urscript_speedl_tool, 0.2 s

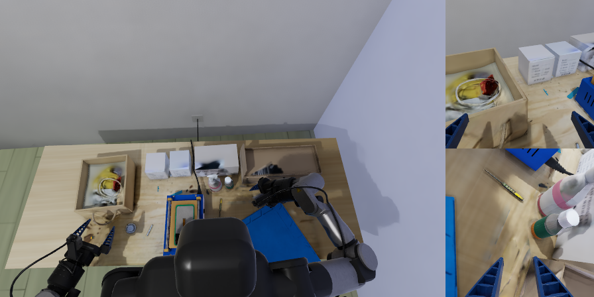R 127 1067 322, -59 79 14, -41 -45 80, 31. L -481 1009 176, 27 25 93, 96 -3 -27, 101. Camera 1205, -1 89 45, 100 1 0

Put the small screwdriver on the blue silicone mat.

speedl(in_tool([0.043, 0.018, 0.085, 0.45, -0.12, -0.58]), a=5) # right
rq_move(184) # right
speedl(in_tool([0.000, 0.000, 0.000, 0.00, 0.00, 0.00]), a=5) # left
rq_move(0) # left
